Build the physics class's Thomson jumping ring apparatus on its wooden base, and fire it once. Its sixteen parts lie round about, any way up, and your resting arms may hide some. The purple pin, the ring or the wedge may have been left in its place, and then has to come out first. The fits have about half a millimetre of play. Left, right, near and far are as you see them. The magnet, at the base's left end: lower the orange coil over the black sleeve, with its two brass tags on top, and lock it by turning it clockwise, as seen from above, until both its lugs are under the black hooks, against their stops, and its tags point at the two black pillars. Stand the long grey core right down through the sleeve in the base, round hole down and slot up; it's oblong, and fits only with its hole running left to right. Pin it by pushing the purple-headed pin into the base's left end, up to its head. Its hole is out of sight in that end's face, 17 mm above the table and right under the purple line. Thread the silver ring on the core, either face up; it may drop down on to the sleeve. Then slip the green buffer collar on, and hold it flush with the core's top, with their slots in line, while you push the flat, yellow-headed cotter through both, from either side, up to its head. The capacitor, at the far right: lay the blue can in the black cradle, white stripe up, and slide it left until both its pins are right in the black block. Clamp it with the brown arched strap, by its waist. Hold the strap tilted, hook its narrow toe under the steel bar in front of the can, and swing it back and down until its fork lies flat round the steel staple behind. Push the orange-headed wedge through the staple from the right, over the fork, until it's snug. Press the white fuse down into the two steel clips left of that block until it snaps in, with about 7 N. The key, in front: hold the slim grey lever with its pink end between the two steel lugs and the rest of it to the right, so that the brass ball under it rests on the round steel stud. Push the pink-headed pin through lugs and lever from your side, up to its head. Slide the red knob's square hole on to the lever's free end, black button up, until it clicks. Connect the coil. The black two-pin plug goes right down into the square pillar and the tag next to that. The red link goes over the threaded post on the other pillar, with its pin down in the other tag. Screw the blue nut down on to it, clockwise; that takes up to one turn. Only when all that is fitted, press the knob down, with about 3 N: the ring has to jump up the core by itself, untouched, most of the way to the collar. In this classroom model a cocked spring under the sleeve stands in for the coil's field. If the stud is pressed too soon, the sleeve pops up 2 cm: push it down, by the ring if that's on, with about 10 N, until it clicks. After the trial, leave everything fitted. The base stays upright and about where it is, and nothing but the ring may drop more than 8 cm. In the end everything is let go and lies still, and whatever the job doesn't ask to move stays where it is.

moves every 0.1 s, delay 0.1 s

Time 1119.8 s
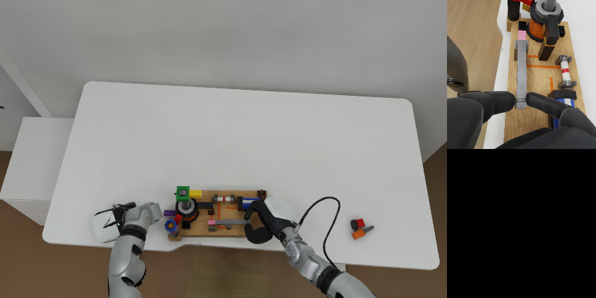C563 R511772332433574507500491600012e563713270 L409789347478587545407494465026e437729294

L498484510499506505500
L494482512499512510500
L492482515499517515500
L492482515500518516500
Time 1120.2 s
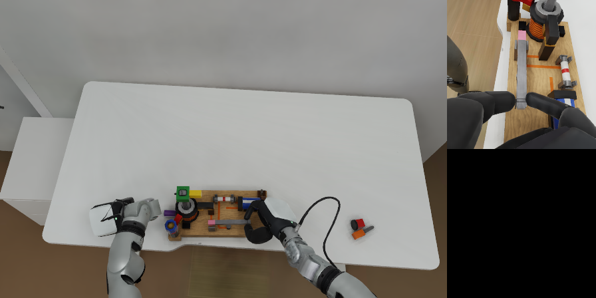C563 R511772332433574507500491600012e563713270 L407784350475585547404486475026e436728295

L493486513500517516509
L493488512500517516509
L495489512499518516506
L495490510499518517500
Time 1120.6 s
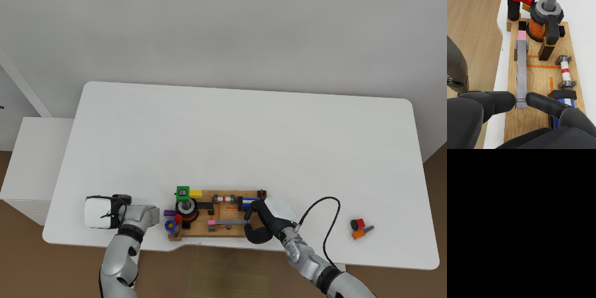C563 R511772332433574507500491600012e563713270 L404780354470580552405468495031e433728293

L497491509499517517500
L498491508500517517500
L498490507500517516500e489508488
L498491505500517516500e488508486
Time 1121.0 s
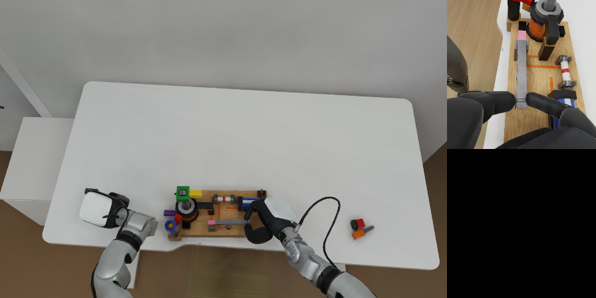C563 R511772332433574507500491600012e563713270 L402778356466574557417448518031e428730289

L499489505501516516500
L498487506502516516500
L500490504501517516500
L501492502500517516500
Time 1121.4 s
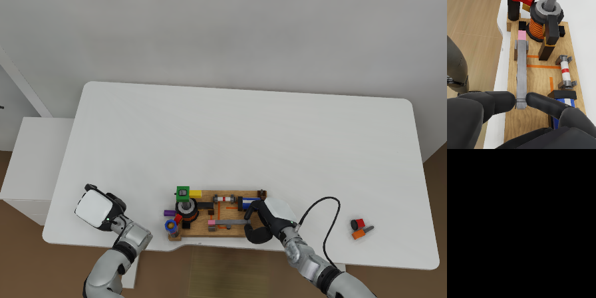C563 R511772332433574507500491600012e563713270 L401776356464568564431435531031e424731285

L502493501499517516500
L502493500499517515500
L502494498499517515500
L503495497499517515500e488500485
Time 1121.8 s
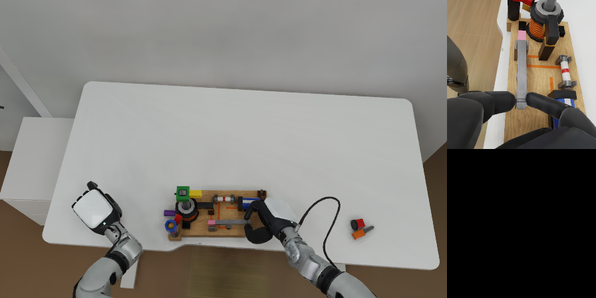C563 R511772332433574507500491600012e563713270 L401774356465563569452425545031e420730281

L503495496498517515500e489499485
L502493497498516515500
L501491500500510510500
L501496500501505504500
